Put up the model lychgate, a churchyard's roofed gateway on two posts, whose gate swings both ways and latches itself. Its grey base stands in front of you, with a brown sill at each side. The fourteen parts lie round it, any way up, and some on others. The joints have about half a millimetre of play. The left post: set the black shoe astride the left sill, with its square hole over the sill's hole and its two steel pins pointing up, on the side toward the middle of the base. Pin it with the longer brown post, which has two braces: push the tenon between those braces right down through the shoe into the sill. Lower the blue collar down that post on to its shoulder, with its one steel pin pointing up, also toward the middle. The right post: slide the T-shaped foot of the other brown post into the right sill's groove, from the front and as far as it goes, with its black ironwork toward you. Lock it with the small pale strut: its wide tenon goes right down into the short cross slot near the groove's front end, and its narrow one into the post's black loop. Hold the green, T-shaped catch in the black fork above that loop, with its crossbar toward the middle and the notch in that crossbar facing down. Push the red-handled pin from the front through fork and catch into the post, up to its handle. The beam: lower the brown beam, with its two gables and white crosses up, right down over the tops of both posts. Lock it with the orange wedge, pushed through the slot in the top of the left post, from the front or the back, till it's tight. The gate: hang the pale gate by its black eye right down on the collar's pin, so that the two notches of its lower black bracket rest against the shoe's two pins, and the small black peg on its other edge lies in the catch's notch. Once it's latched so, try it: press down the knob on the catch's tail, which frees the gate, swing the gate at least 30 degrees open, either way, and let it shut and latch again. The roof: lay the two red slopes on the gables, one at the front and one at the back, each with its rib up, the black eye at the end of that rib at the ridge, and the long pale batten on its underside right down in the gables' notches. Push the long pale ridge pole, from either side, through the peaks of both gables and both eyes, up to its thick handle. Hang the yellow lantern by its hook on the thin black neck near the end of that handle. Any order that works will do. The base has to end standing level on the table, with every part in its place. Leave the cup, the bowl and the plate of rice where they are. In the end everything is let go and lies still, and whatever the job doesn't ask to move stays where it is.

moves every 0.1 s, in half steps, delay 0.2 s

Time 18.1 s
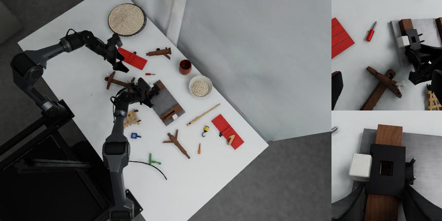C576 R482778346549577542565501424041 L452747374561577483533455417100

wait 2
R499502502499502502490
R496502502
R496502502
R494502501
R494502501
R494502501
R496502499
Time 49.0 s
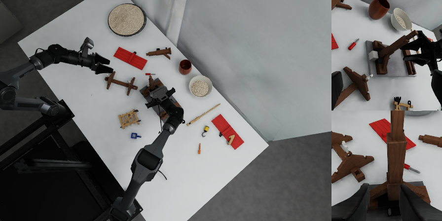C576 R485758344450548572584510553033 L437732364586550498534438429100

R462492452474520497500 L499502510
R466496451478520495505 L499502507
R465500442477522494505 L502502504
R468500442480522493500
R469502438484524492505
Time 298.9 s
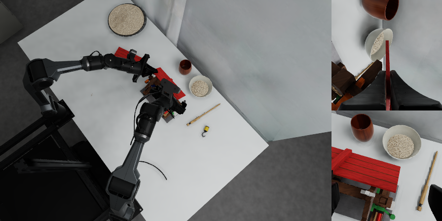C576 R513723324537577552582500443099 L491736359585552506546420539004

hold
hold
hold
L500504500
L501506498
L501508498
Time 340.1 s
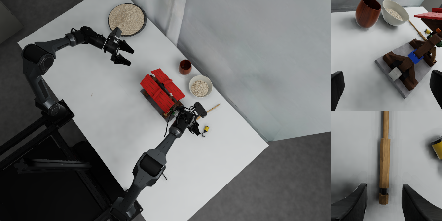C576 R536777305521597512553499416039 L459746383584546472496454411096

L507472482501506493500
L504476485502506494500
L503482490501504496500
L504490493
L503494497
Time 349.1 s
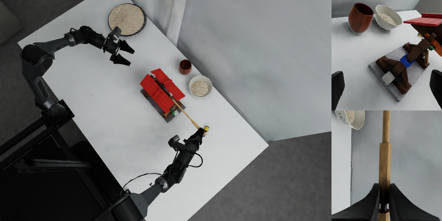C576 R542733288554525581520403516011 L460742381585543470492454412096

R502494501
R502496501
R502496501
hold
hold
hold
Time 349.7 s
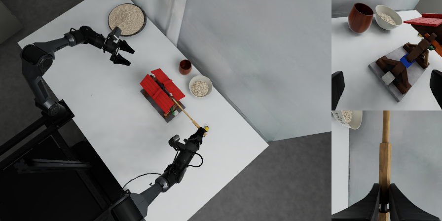C576 R543732289554524581519403515011 L460742381585543470492454412096

hold
R496500505
R494500511502500501490
R493500512
R494502508
R495504506
R495504506
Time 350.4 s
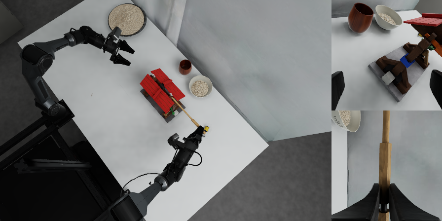C576 R541732290554523581519403514011 L460742381585543470492454412096

R492506506
R490506509
R488506511
R487506510
R491504505
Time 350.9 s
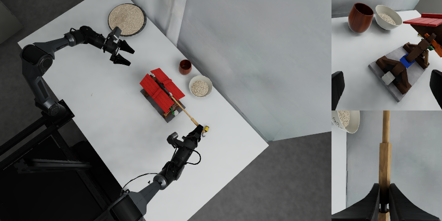C576 R540732292554522581518403515011 L460742381585543470492454412096

R495504503
R496504502
R497504500
R498504499
R498504499
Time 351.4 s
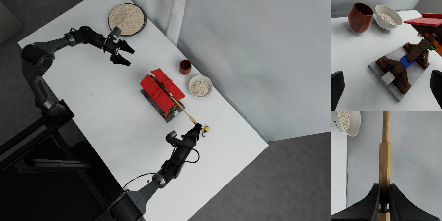C576 R539732293554523581518403515011 L460742381585543470492454412096

R498504499
R498504499
R498504499
hold
hold
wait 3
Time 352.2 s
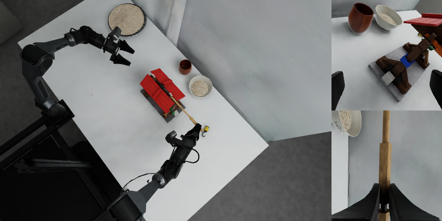C576 R539732293554523581520403515011 L460742381585543470492454412096

R495500503
R488500505
R482500516
R481496520
R483496517
R487496515
R488496514
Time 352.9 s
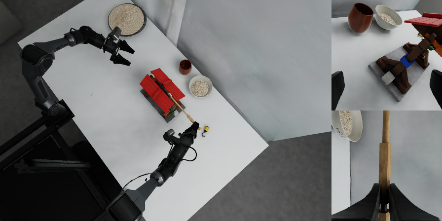C576 R536733295554524581521403514011 L460742381585543470492454412096

R488496514
R488496514
R491496514
R493496515
R495496512
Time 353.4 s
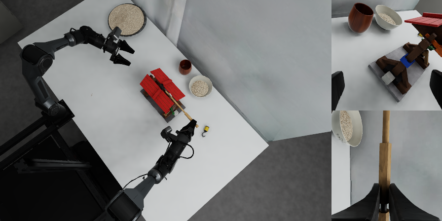C576 R534733298554524581521403514011 L460742381585543470492454412096

R498494509
R501494506
R501496506
R501494506
R501494506
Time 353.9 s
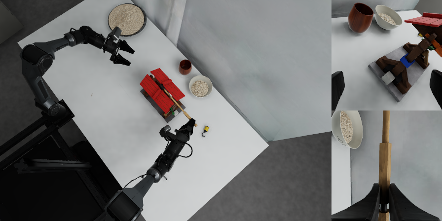C576 R533733299554524581522403514011 L460742381585543470492454412096

R502496504
hold
hold
hold
hold
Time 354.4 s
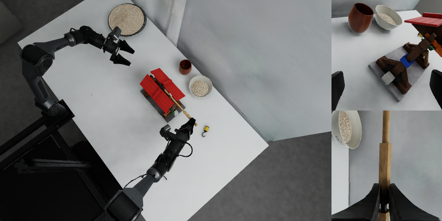C576 R533732299554523581520403515011 L460742381585543470492454412096

R495500503
R488502505
R484502510
R485500511
R485502511
R487502513
R490502509
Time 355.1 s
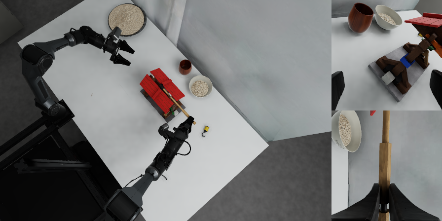C576 R531732301554523581519403515011 L460742381585543470492454412096

R492502509
R491502511
R494502508
R496502505
hold
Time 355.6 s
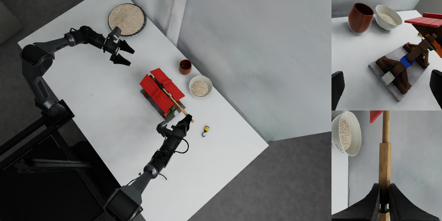C576 R529732303554523581519403515011 L460742381585543470492454412096

hold
hold
hold
R497502500
R493500502
R492500504
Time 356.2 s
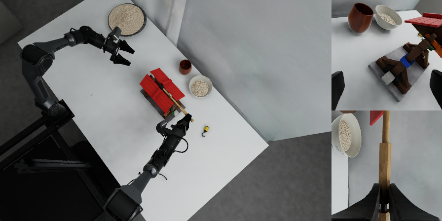C576 R529732304554523581519403515011 L460742381585543470492454412096

R491500505
R485500511
R480498517
R478498523
R477500525
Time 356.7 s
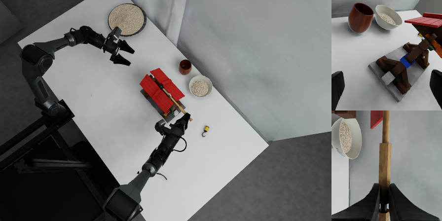C576 R527732305554523581520403515011 L460742381585543470492454412096

R482500519
R484500516
R486498514
R486498514
R487500513
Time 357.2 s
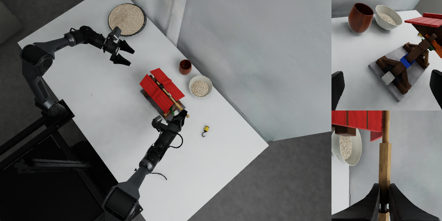C576 R524732309554523581520403515011 L460742381585543470492454412096

R488500514
R488498514
R491498511
R495500506
R497500503
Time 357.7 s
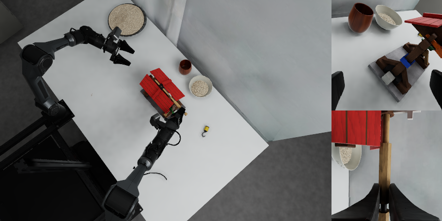C576 R522732312554523581519403515011 L460742381585543470492454412096

hold
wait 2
R493500505
R488500508
R485500511
R486500514
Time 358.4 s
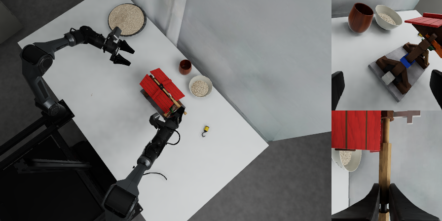C576 R521732312554523581519403515011 L460742381585543470492454412096

R487500513
R487500513
R487500513
R488500511
R490500512
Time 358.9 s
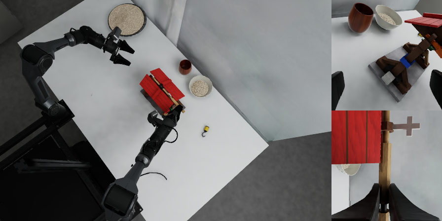C576 R519732315554523581520403515011 L460742381585543470492454412096

R490500512
R492500509
R496500505
hold
hold
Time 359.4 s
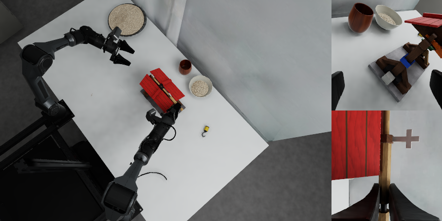C576 R517732317554523581520403515011 L460742381585543470492454412096

R500500500 L497490472493504502500
R503500500 L495478444485508503500
L493476440485508503500
R503502500502500501517 L493478427481508505500
R503502500502500501517 L491480420478506508500
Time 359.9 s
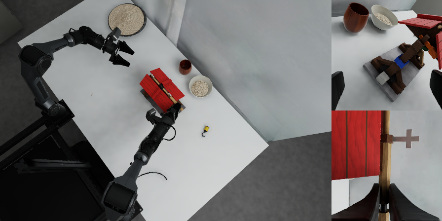C576 R517732317554523581520403515011 L460740377584542467491451413096

R503500500500500500512 L490482421478504511500
R501500493 L498486418478506511500
R499500486 L506490414480510509500
R497500485 L510496420482510506500
R486496470 L517498418482512503500
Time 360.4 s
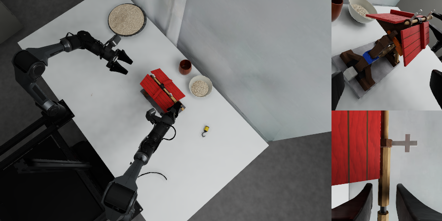C576 R517732317554523581520403514026 L459735363581541459491439421096

R475490458 L522498417482512503500
R477490462 L519498433484510500500
R481506448499502510500 L520498439487508500500
R484522429501502521500 L523502441487508500500
R487524437501504521500 L520502451490508499500
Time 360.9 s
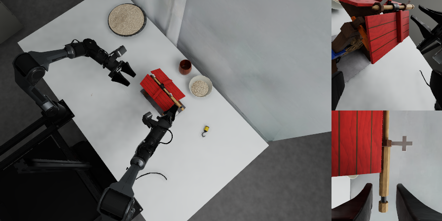C576 R513731312553523582520403515026 L463735347576538448486431429096

R504534449504506529500 L512504473492504501500
R521538455508508538500 L506508489493500502500
R536544460513512544506 L503510497
R541548466513512547506 L503510497
R547550474513514547507 L503510497
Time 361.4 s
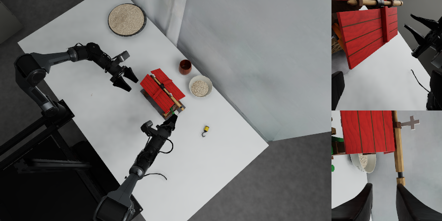C576 R513735303551529581538408509028 L465734341575536444482429432096

R552558478510514547500 L503510497
R555556481511514546506 L501508496
R558552483513516547500 L500506497
R560552485513516547506 L500504497
R561554483513518547505
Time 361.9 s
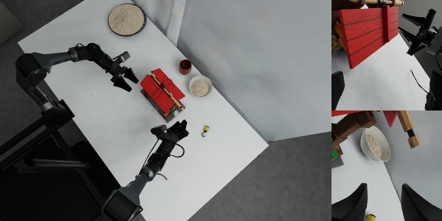C576 R523744299548537580565424496039 L466735341574535443483428433096

R561558480511518546505
R560560477511518546500
R562562476510520545500
R562562476510520545500
R562566476510520545500
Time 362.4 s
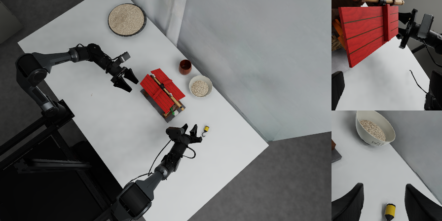C576 R535755296545544578584449480046 L466735340574535443483427433096

R560568475508520546500
R555566478508518543500
R548560480508518538500
R538552482506516531500
R527534483502510520500
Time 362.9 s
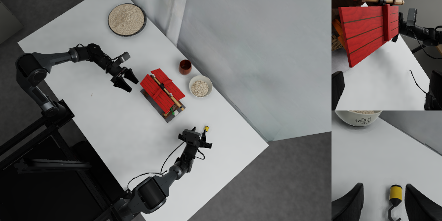C576 R547767294540551576591479466046 L466735340574535443483427433096

R522528489501508514500
R521524494501508511500
R519526495501506511500
R518524494501506511500
R516522493499506510500
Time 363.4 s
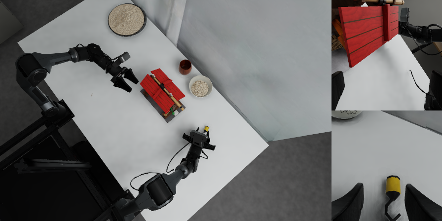C576 R552774294538553575591492459046 L466735340574535443483427433096

R515520492499506510500
R516520493501506508500
R516520490499506507500
R513516490498504506500
R510510488
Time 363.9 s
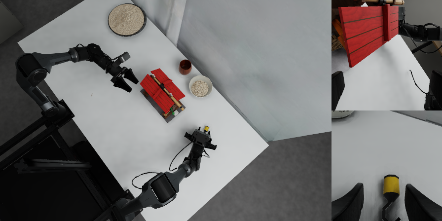C576 R554777295536554576590499457046 L466735340574535443483427433096

R509508486
R507508485
R507508485
R509506486
R506506489
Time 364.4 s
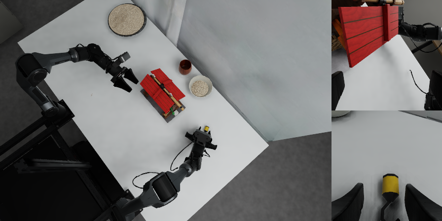C576 R554778295536555576590501457046 L466735340574535443483427433096

R502504494
hold
hold
hold
L508500496499500502500
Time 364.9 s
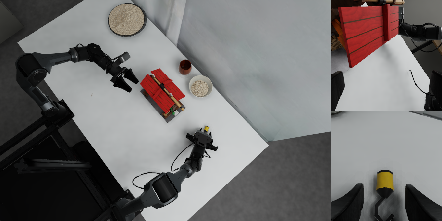C576 R555779294537556574590500456046 L466735340574535443483427433096

L516500490496500505500
L524500486495498506500
L529500487494496508500
L526500491496496505500
L525502492
L524502486
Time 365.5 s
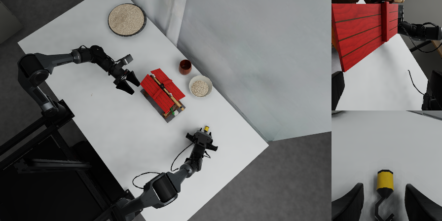C576 R555779294536556574590500456046 L468736338573536442485425435096

L522502489
L517500496
L517500496
L519500495
L518500497
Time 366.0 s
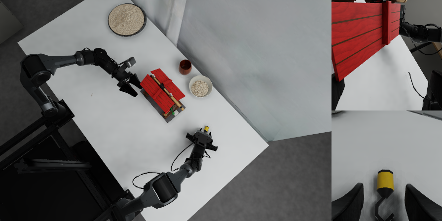C576 R555779294536556574590500456046 L472737335573536442486425436096

L513498500
L509496502
L506494505
L506496505
L506494505
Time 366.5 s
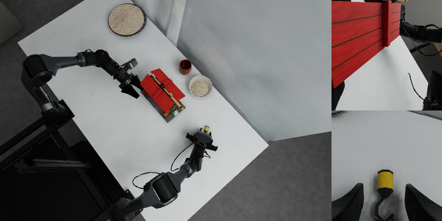C576 R555779294536556574590500456046 L473738333573536442487424436096

L506494505
L505496504
hold
hold
hold
hold
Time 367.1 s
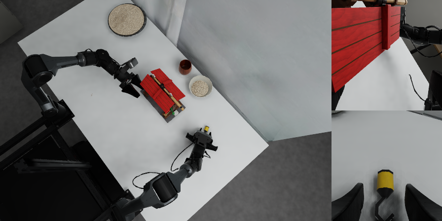C576 R555779294536556574590500456046 L474737334573536443486425435096

L500500503
L502498504
L503498505
L503498505
L502498507
L502496507
L502496507
L502496507
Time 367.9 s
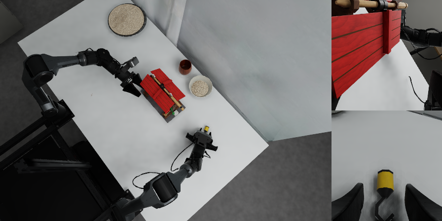C576 R555779294536556574590500456046 L476737335574536443487425435096

L501496506
L499496507
L501494508
L502492510
L499494507
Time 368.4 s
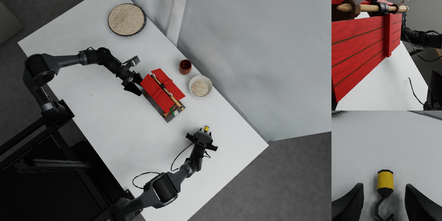C576 R555779294536556574590500456046 L477736336574536443487424436096

L498496506
L496496505
L496496505
L496496505
L496496505
L496496502
L497496503
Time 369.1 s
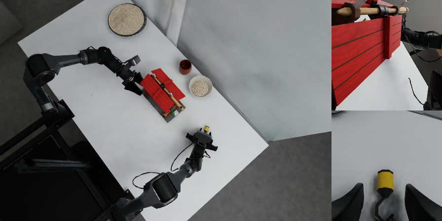C576 R555779294536556574590500456046 L477736336573536443487424436096

hold
hold
hold
hold
L502498501
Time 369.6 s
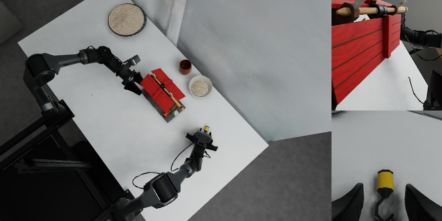C576 R555779294536556574590500456046 L477735336573536442487424436096

L503498503
L505498504
L505498504
L503500503
L503500503
L503500503
L503500503
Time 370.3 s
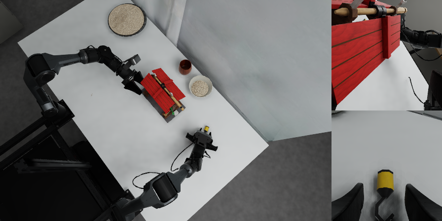C576 R555779294536556574590500456046 L477735337573536442486425435096

hold
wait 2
R501510508 L500502500
R504518517501502498500 L498504496
R508520522 L495506493
R512514523 L494508492
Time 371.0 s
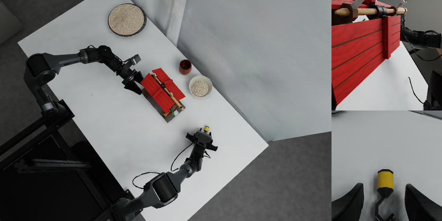C576 R555780294536556574590501456046 L477735337573536442486425436096

R512508523 L491508490
R512506523 L490508487
R511508522 L489508488
R510508519 L489508488
R508504515 L487508487
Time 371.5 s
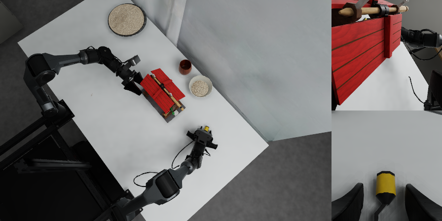C576 R557783297537556574589501455046 L477736336573536442486425436096

R505504509 L486510486
R503504505 L480504493
R502504504 L475498502
R502504504 L470492508
R502504504 L465492510
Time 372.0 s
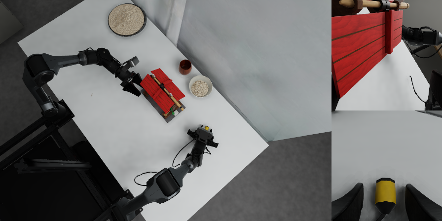C576 R558783298537555574589500455046 L475737336574536443487425435096

R503504503 L462494505
R502504501 L461494504
R500504500 L457498524504502501500
R498504499 L453500544509498502500
R498504499 L460502539509498502500
